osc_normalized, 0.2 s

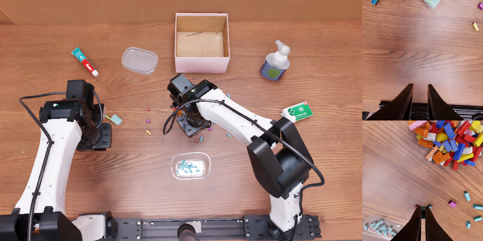R 305 -15 57, 1 1 -100, 55 -84 0, 4. L 230 260 140, 0 -1 -100, 4 -100 1, 19. Camera 24 31 909, 34 0 -94, -2 -100 0

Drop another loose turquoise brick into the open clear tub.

[0.000, -0.001, -0.007, -0.004, 0.005, 0.002, 0.94, 0.000, 0.000, 0.000, 0.000, 0.000, 0.000, 0.57]
